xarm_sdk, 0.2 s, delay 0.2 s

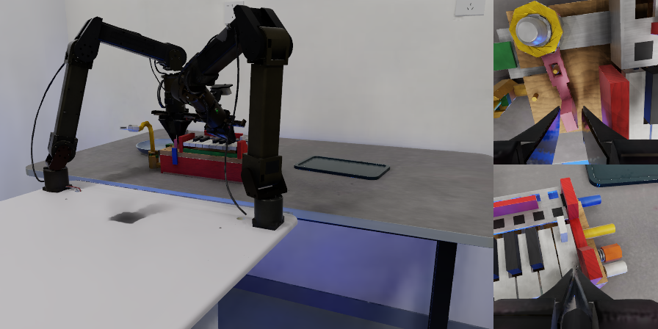R 249 -98 127, 67 -20 -71, -27 -96 1, 0. L 286 107 102, 0 0 -100, -13 -99 0, 19. Camera -817 -631 371, 88 40 -26, 41 -91 -1
right.set_servo_cartesian([248.7, -98.2, 126.7, 179.3, -44.4, -15.3])
right.set_gripper_position(0)
left.set_servo_cartesian([285.7, 106.7, 101.7, 179.9, 0.0, -7.7])
left.set_gripper_position(189)

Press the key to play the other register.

right.set_servo_cartesian([248.7, -98.0, 126.9, 179.3, -44.4, -15.3])
left.set_servo_cartesian([284.6, 120.5, 101.9, 179.8, 0.2, -7.7])
left.set_gripper_position(182)
